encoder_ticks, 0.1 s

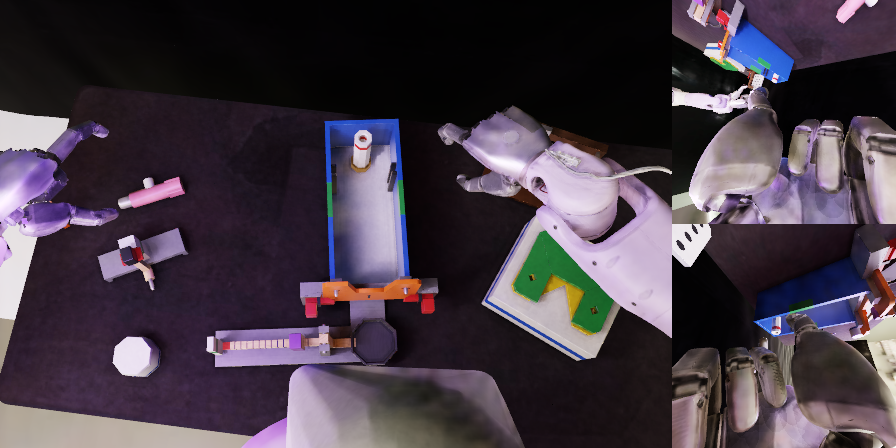R joints 94 -50 -7 89 -109 9 5, 549 -110 205, 23 23 -95, -88 -36 -30, 47, tips -59 -67 199, -56 -121 199, -28 -77 100, -9 -79 93, 9 -87 83. L joints 90 -97 -7 99 -77 -1 18, 445 392 286, 34 -51 -79, 94 22 26, 95, tips -66 44 197, -67 156 197, -23 75 103, -3 77 97, 16 85 87. Camera 180 48 1045, 29 2 -96, 8 -100 0
3114,1479,1972,3065,808,2154,2101,47,-59,-67,199,-56,-121,199,-28,-77,100,-9,-79,93,9,-87,83,3071,949,1971,3179,1167,2039,2253,95,-66,44,197,-67,156,197,-23,75,103,-3,77,97,16,85,87

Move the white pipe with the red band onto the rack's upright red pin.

3120,1622,1944,2962,762,2168,2117,45,-59,-67,199,-56,-121,199,-28,-77,100,-9,-79,93,9,-87,83,3071,949,1971,3179,1167,2039,2253,95,-66,44,197,-67,156,197,-23,75,103,-3,77,97,16,85,87
